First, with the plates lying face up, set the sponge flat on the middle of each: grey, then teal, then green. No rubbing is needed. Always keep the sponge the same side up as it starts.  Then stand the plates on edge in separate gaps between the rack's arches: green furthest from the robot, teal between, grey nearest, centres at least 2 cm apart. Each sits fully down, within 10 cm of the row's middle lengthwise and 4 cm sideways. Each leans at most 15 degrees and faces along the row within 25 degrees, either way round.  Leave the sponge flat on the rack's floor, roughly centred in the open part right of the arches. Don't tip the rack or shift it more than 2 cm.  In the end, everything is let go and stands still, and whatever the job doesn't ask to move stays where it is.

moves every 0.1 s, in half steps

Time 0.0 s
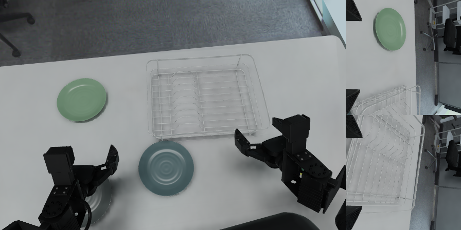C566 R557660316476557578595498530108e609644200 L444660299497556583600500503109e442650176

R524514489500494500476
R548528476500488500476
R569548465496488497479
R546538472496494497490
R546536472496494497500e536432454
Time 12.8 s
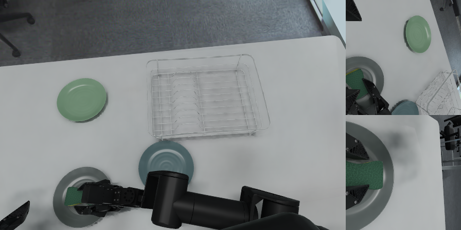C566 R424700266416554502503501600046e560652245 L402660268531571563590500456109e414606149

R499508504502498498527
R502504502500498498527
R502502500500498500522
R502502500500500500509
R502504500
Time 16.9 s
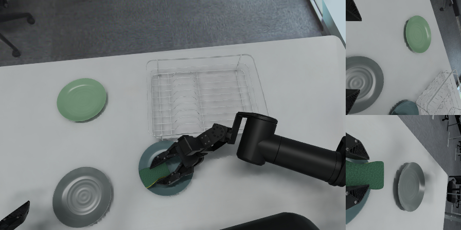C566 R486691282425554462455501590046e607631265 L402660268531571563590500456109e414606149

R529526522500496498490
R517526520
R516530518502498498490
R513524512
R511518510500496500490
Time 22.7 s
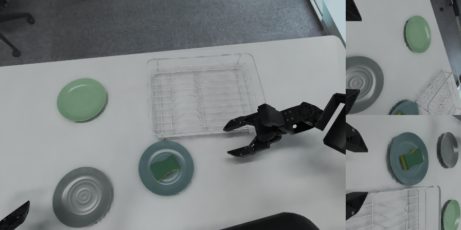C566 R541682307430571494491500600071e638603249 L402660268531571563590500456109e414606149

R502504486
R501504492
R501502494
R501502496
R501502496
R501502496
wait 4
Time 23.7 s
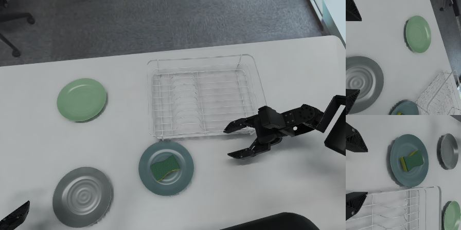C566 R541682306430571494491500600071e639602248 L402660268531571563590500456109e414606150

R499488506 L527510508500504498476
R500474512 L557518514503510496476
R500464518 L574522518504514497480
R508448517504506501500 L572524518503514496491
R517438508504510501500 L572524518503514496500
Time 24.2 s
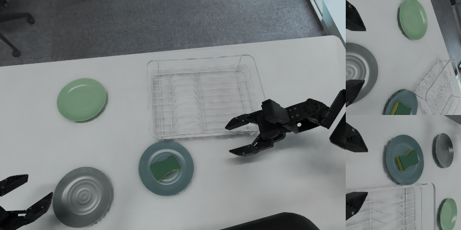C566 R542675307429570495494501600071e640598248 L415664271538569562585499448085e413607151

R525436507502512498500 L572522518504514497500
R530456504502518498500 L573522516503514496500
R532474502504524501500 L573522516503514496500
R535486493500524500500 L572522518504514497500
R536492489498524498500 L575524516503514494500
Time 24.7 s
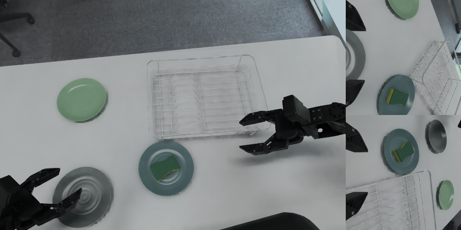C566 R549666307429570509513500599071e644582241 L432670275547566559579499439085e410609155

R534492490500524498500 L575524516503514496500
R534492490500524498500 L572522518503514496500
R534492490500524498500 L574520518503514496500
R534490490500524500500 L572522518504514497500
R534492490500524500500 L571522516504514497500
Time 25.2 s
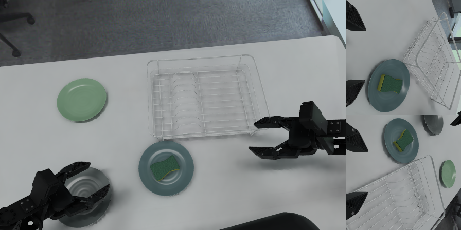C566 R557664306433570525535500594071e645567235 L450675280555563555571499430085e405612163

R534494490500526498500 L571524516503512496500
R532492490500526500500 L570522517503512496500
R531488492500524500500 L572522518503514496500
R533490494500524500500 L570522517503514496500
R533488494500524500500 L570522517504514497500e500538546
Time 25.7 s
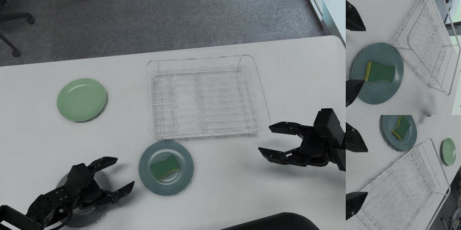C566 R566662303441571539555501583071e643557229 L467682284563560550563499422085e401617175

R533490492500524500500e486460484 L570522517504514497500e509546542
R533488494500524498500e486462484 L572520520503514494500
R532492490500526498500 L572520520503514496500
R527490492500524500500 L566518519504512497500
R517494494500514502500 L545510512503508496500
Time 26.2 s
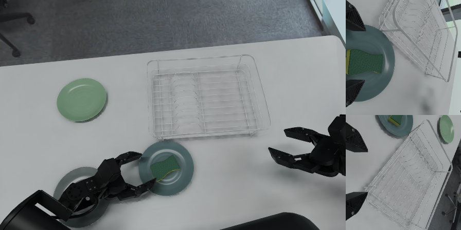C566 R573660301450571550571501570071e640549225 L483687288570557544554499416085e404628184

R508496501 L535508511503506496500
R502496502 L533510510502506498500
R501496504 L535510507500506498500
R499496504 L529506508
R499496504 L523504507502504498500
